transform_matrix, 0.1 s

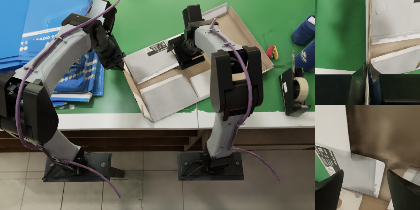R 400 -113 33, 26 15 -95, -87 -40 -30, 70. L 324 81 109, 23 -16 -96, 40 -88 24, 2. Camera -50 -43 796, 32 0 -95, -1 -100 0
right matrix: 0.428 -0.866 0.258 0.400 -0.903 -0.402 0.149 -0.113 -0.025 -0.297 -0.955 0.033; gripper: 0.070
left matrix: 0.886 0.405 0.226 0.324 0.443 -0.882 -0.159 0.081 0.135 0.241 -0.961 0.109; gripper: 0.002

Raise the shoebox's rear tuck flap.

right matrix: 0.435 -0.860 0.266 0.400 -0.901 -0.414 0.134 -0.119 -0.005 -0.298 -0.955 0.027
left matrix: 0.884 0.413 0.220 0.323 0.449 -0.881 -0.151 0.082 0.131 0.232 -0.964 0.106; gripper: 0.000
